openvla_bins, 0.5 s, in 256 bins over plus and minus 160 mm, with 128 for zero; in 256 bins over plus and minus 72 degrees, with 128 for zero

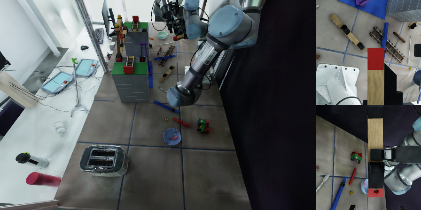R 100 -561 1005, 24 97 -6, -9 -4 -100, 63. L 198 -509 993, 9 3 100, -25 -97 5, 21. Camera 1019, 1 -57 -82

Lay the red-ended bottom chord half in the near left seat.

137 145 127 128 127 128 145 128 128 128 128 128 128 1
